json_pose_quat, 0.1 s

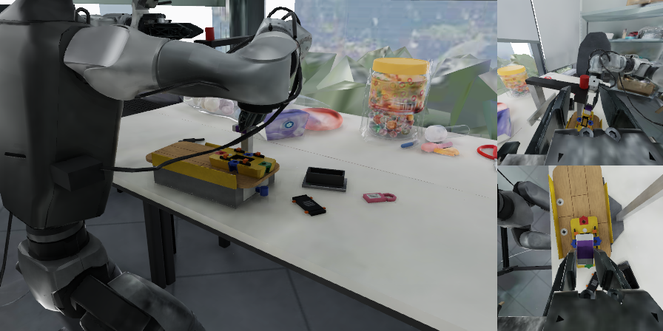R 254 -151 145, -2 49 -87, 100 1 -1, 23. L 240 -30 302, 38 -93 1, -93 -38 2, 41. Camera -289 -607 359, 71 59 -38, 64 -77 0
{"right": {"position": [0.254, -0.151, 0.145], "rotation": [0.185, -0.680, -0.688, -0.174], "gripper": 0.023}, "left": {"position": [0.240, -0.030, 0.302], "rotation": [0.401, 0.588, -0.387, 0.586], "gripper": 0.041}}

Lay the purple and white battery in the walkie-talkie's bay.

{"right": {"position": [0.258, -0.142, 0.127], "rotation": [0.185, -0.664, -0.703, -0.174], "gripper": 0.000}, "left": {"rotation": [0.400, 0.588, -0.387, 0.587], "gripper": 0.042}}
